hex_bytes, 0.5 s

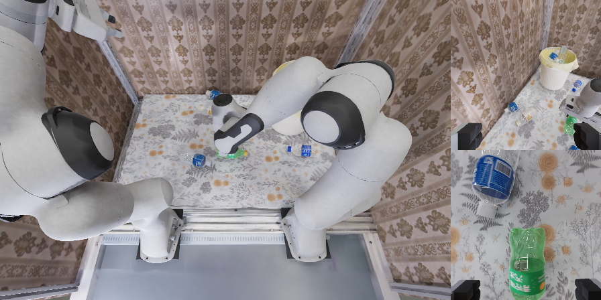R -24 820 511, 0 100 1, 6 -1 100, 76. L -351 352 646, 66 66 34, 47 -1 -88, 77. Camera 952, -2 87 49, 100 3 0

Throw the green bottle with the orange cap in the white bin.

7F7802B5980080080000080080080080080080000D
